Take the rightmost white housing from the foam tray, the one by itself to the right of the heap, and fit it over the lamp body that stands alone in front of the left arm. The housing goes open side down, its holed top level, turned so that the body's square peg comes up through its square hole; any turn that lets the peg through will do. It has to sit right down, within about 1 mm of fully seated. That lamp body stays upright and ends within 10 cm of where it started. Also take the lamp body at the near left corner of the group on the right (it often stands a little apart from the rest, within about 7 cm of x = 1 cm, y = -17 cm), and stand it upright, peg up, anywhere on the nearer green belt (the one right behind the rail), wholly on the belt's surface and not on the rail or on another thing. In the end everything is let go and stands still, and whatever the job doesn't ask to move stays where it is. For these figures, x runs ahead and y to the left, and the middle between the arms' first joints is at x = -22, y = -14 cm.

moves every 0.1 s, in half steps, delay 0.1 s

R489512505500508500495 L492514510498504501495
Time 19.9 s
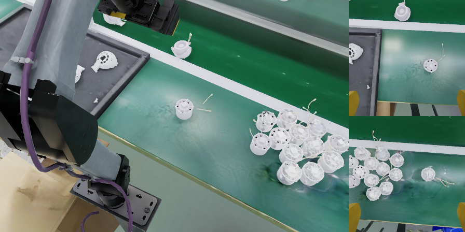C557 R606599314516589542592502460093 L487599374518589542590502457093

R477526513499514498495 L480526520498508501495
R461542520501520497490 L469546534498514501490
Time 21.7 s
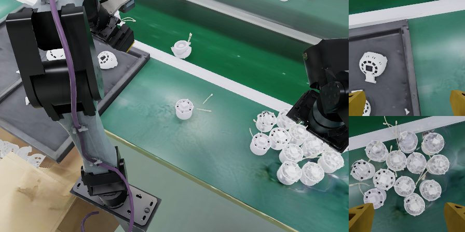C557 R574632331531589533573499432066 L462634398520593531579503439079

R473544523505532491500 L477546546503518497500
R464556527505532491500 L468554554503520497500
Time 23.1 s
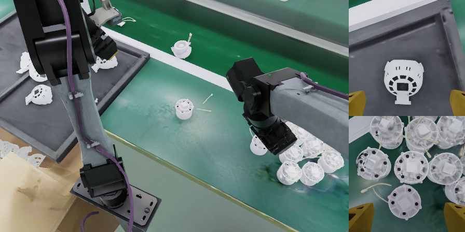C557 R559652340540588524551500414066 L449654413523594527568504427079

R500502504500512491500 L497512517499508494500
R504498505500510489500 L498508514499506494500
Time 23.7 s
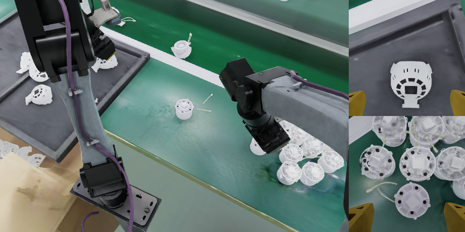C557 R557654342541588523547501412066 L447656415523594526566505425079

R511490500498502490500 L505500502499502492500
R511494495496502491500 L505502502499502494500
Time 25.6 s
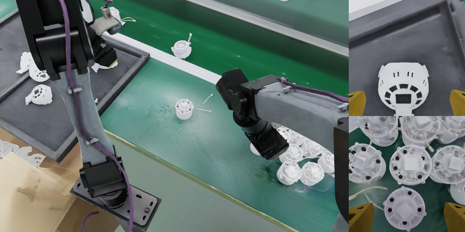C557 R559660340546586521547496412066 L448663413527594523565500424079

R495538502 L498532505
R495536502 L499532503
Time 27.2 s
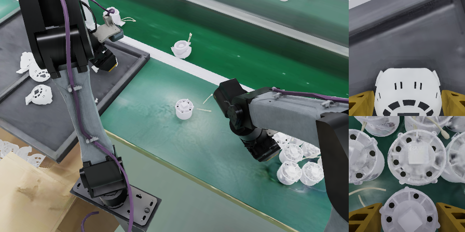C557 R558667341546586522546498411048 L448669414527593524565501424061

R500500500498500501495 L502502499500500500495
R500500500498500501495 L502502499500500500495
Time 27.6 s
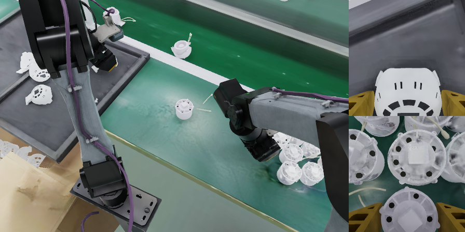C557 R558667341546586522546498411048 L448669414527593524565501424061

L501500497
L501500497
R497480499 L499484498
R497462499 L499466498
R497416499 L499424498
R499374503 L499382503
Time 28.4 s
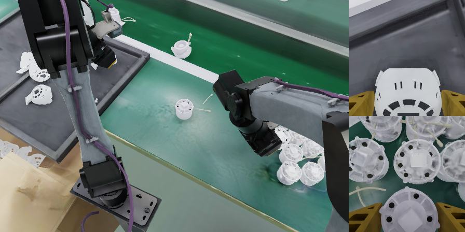C557 R557660342546586521546497411048 L448664415527593524565500424061

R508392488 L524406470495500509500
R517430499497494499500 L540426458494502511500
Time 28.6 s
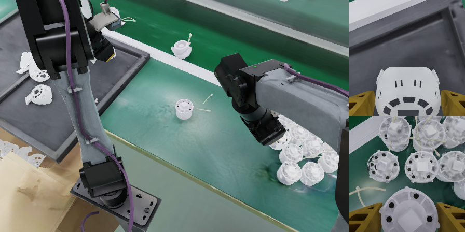C557 R557650344545586523546500411048 L448659414527593523564500423058

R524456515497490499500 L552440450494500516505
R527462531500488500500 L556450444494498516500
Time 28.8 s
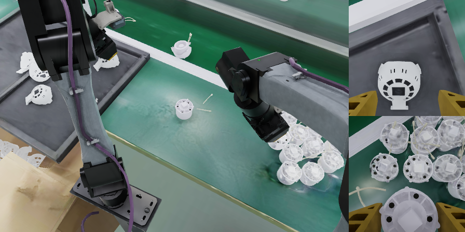C557 R557647344545586523547498412048 L452657412527594521563499422055

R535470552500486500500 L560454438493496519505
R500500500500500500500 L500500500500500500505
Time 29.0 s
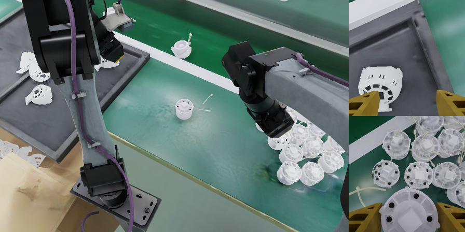C557 R560645346545586523549497413048 L458656408525595518561499421051

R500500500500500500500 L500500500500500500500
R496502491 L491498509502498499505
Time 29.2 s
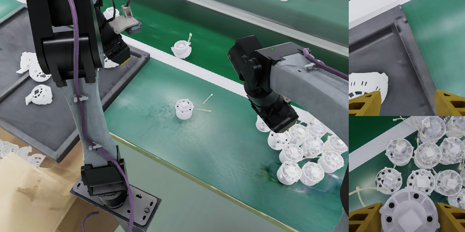C557 R561645347545586523549497413048 L461656406525596516560497420048

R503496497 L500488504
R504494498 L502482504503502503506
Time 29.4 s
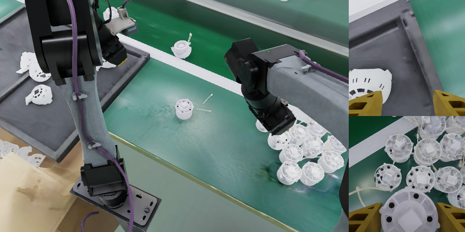C557 R560645347545586523549497413048 L459658406525595516561497421045

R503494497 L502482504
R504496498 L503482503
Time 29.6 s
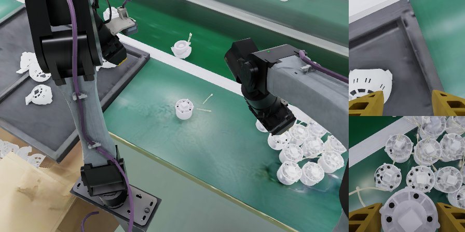C557 R560645347545586523549497413048 L459658406525595516561497421043

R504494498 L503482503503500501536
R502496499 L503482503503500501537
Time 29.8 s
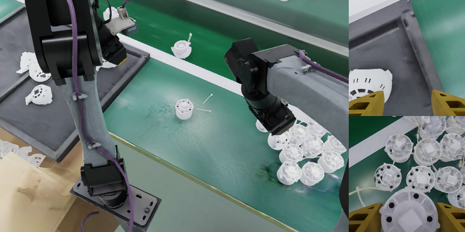C557 R560645347545586523549497413048 L459658406525595516561497421050

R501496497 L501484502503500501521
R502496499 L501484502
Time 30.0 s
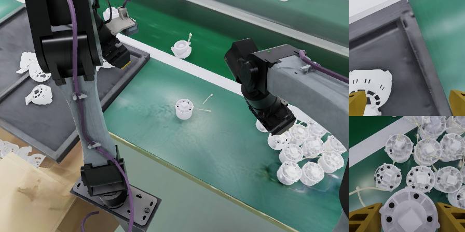C557 R560645347545586523549497413048 L460658406525595516561497421078

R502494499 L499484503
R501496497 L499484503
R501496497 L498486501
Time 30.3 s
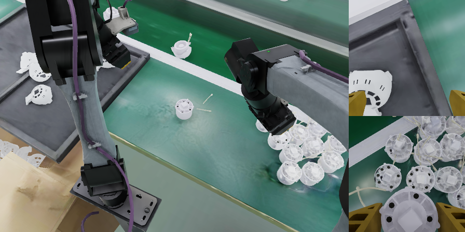C557 R560645347545586523549497413048 L460657406525595516561497421078

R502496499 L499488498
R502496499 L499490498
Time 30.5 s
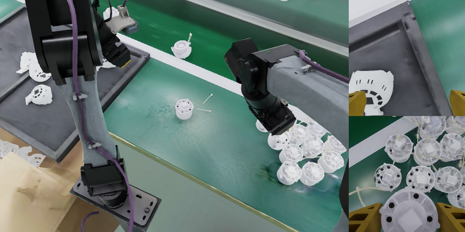C557 R560645347545586523549497413048 L460657407525595517561498421078

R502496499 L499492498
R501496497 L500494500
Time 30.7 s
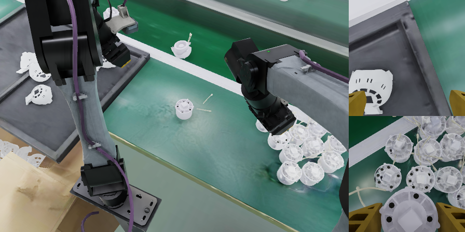C557 R560645347545586523549497413048 L460656406525595517561498421078

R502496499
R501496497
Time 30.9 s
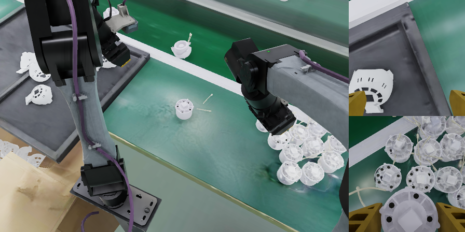C557 R560645347545586523549497413048 L460655406525595517561498421078

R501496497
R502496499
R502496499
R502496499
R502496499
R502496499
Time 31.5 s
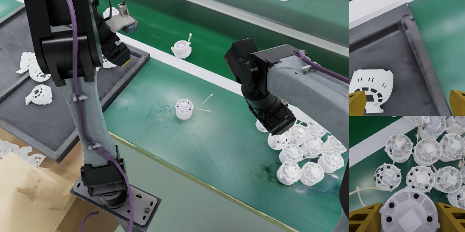C557 R560645347545586523549497413048 L460655406525595517561498421078

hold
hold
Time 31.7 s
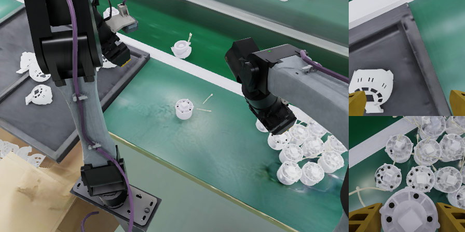C557 R560645347545586523549497413048 L460655406525595517561498421078

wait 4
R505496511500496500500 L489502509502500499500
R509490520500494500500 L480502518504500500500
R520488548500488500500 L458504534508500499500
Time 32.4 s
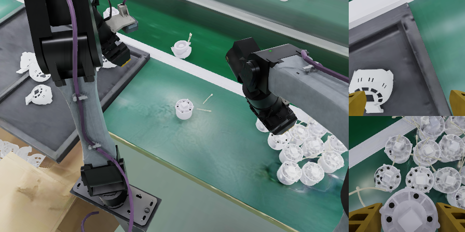C557 R561645346545586522549497413048 L460655407525595518561499421078

R525486574503484501500 L443510548509500496500
R518488578503484503500 L445520543505502496500
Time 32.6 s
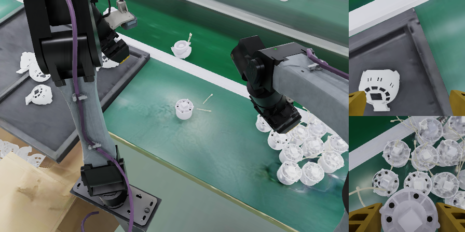C557 R564643348545586522550496413048 L458652410524595521561502421078

R516502589501484502500 L460546527499502494500
R515516596498482501500 L482564513496506491500
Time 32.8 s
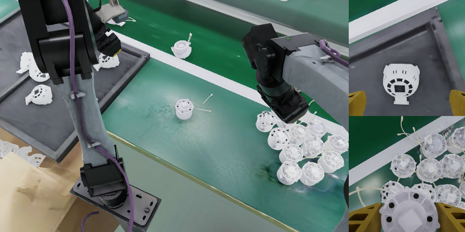C557 R567641352545586525551498414048 L452651414522594525563506423078

R517518604499482503500 L488566512498506490500
R520516607501480502500 L492574512499506492500
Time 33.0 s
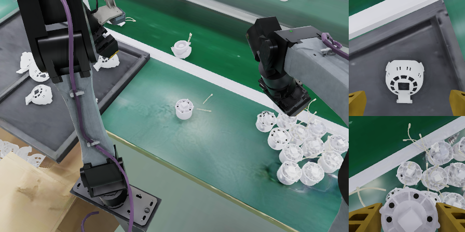C557 R569641357545586524554496416048 L450653414523594524563505422078

R522514611503480503500 L495582509499504492500
R519514610503480503500 L496586506499504492500
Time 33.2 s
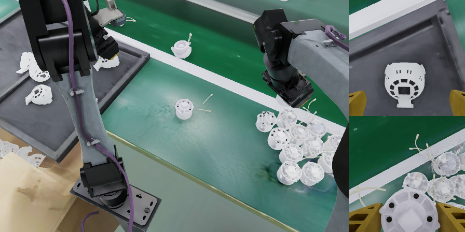C557 R572641363544586524556495417048 L451656415524594524562505422078

R520524612503480503500 L496584502497502493500
R522532611503480503500 L497576503499502492500
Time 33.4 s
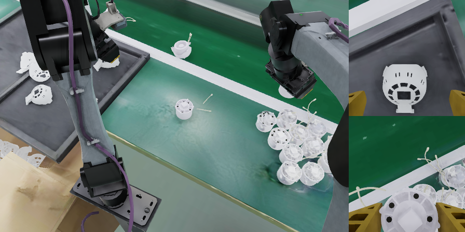C557 R575641370543586526558495419048 L451659415524594524562504421078

R521540609503480503500 L497568503499502494500
R519554605503480503500 L497560503499502494500
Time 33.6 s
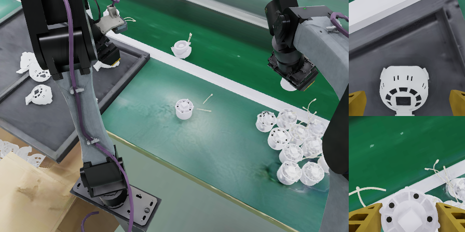C557 R578642376542587527561495421048 L451662415524594524562504421078

R519564604505480502500 L496556502497502493500
R518572602506482504500 L497554499497502493500
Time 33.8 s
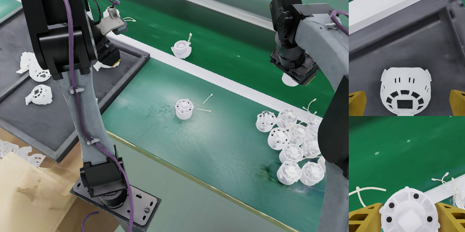C557 R580645382541587527563495422048 L450663415524594525562505421078

R508558586506484504500 L498552496495502494500
R506560581508484503500 L498550496495502494500
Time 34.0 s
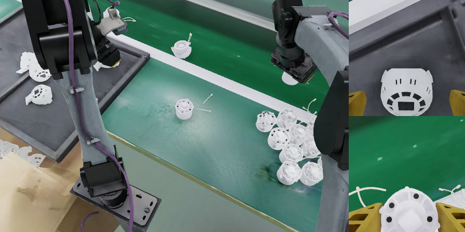C557 R583650386540587528565494424048 L450663416524594525562505421078

R503558573510482502500 L498548495494502492500
R501554570510484502500 L498548495494502492500
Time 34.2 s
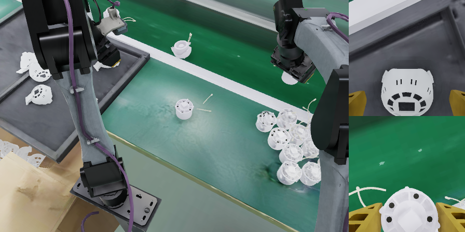C557 R584653389539588528567494426048 L450663416524594525562506421078

R499548560510488502500 L498548496494502492495
R495538553511490504500 L499540494495502494495
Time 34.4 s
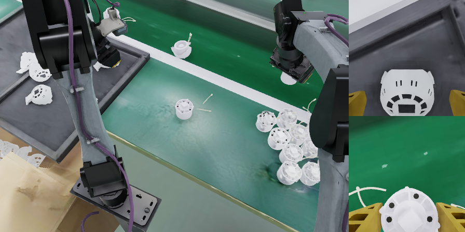C557 R584656391538588529569494428048 L450665416525594524562504421078

R492532545511492504500 L500524496498502496490
R493536543511494504500 L502506499501502497490
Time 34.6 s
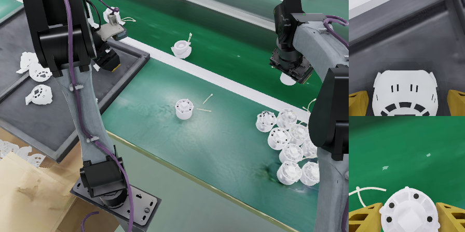C557 R585657392538588530570494429048 L450669415526594522561501421073

R493546538510494502500 L500496504504502498490
R494556536508496503500 L499496503502500499490
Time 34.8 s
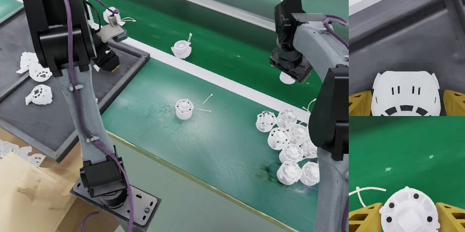C557 R584657393538587531570495429048 L450670415527594522561501421065

R494562529505496502500 L500498500500500500490
R493562527503496503500 L500498500500500500490
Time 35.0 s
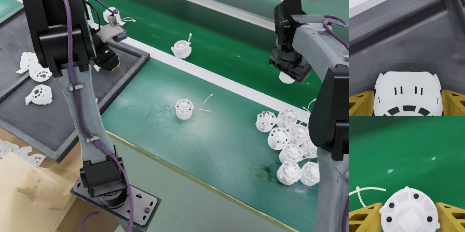C557 R584658394538587532570496429048 L450670415527593523561502421062

R495562527 L500498500500500500495
R495564527 L500498500500500500495
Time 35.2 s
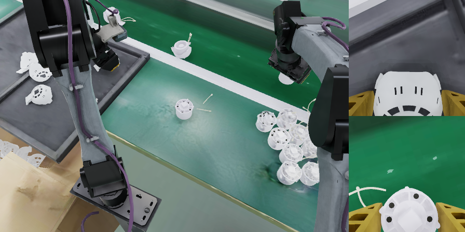C557 R584659394538587532570496429048 L450670415527593523561502421061

R494564525 L500498500500500500495
R494562525 L500498500500500500505
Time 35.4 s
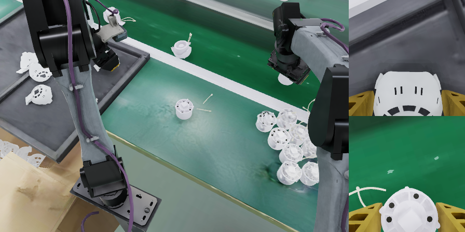C557 R584660394538587533570496429048 L450670415527593523561502421061

R494560525
R493556523
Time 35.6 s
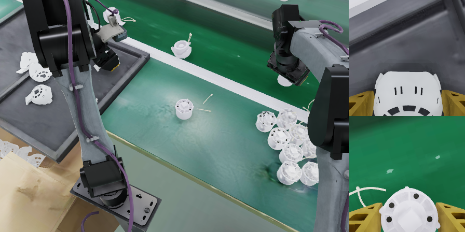C557 R584661394538587532570496429048 L450670415527593523561502421061

R495552522
R495548522
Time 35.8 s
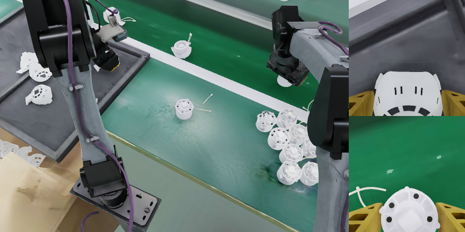C557 R584662394538587533570496429048 L450670415527593523561502421061

R495546522
R495546522
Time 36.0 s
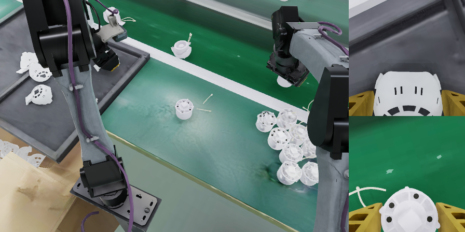C557 R584662394538587533570496429048 L450670415527593523561502421061

R495546522
R493542519
